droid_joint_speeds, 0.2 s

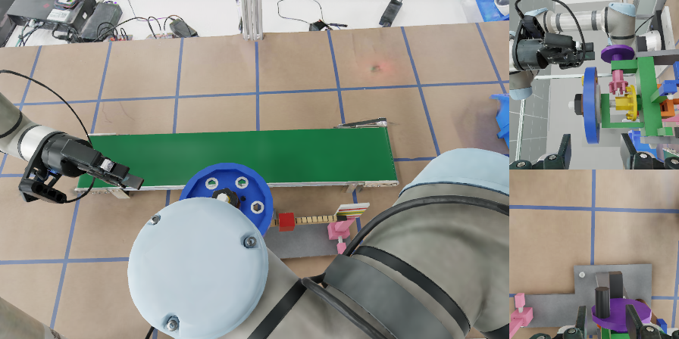R joints 135 -100 104 -94 -91 222, 206 17 316, 0 0 -100, -4 100 0, 38. L joints -65 -115 -98 -154 49 -82, 403 216 289, -40 -91 10, 1 -11 -99, 48. Camera 179 -22 807, 41 3 -91, -2 -100 -5

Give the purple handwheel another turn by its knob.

[0.00, 0.02, 0.18, -0.19, 0.00, 0.00, 0.57, 0.00, 0.00, 0.00, 0.00, 0.00, 0.00, 0.45]
